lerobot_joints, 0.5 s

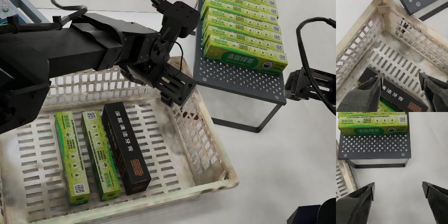R joints 40 -44 52 -36 64 68, 221 -244 269, 59 -17 -79, -28 -96 0, 69. L joints -43 -1 32 -9 31 9, 290 5 187, 29 -39 -88, -71 -70 7, 51. Camera -118 201 713, 54 -31 -78, -18 -95 26
{"right_j1.pos": 39.9, "right_j2.pos": -43.9, "right_j3.pos": 52.4, "right_j4.pos": -35.6, "right_j5.pos": 64.1, "right_j6.pos": 68.2, "right_grip.pos": 100, "left_j1.pos": -42.6, "left_j2.pos": -0.6, "left_j3.pos": 31.8, "left_j4.pos": -9.5, "left_j5.pos": 30.8, "left_j6.pos": 8.7, "left_grip.pos": 73}

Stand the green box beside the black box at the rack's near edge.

{"right_j1.pos": 40.3, "right_j2.pos": -43.6, "right_j3.pos": 52.6, "right_j4.pos": -35.9, "right_j5.pos": 64.3, "right_j6.pos": 68.5, "right_grip.pos": 100, "left_j1.pos": -48.4, "left_j2.pos": -6.8, "left_j3.pos": 40.6, "left_j4.pos": 13.6, "left_j5.pos": 30.9, "left_j6.pos": -35.2, "left_grip.pos": 74}
